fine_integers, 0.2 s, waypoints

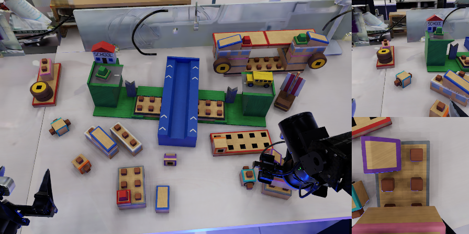R 256 -258 79, 26 -7 -96, -26 -96 0, 63. L 246 293 144, 99 -6 -12, -7 -100 -3, 88. Camera -2 0 710, 56 -2 -83, -2 -100 1
25630,-25793,7854,30531,-4095,4174,6310,24561,29251,14447,23307,-1080,20719,8780

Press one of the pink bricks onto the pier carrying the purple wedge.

25613,-25799,6969,30528,-4093,4131,2257,24563,29245,14463,23302,-1084,20723,8780
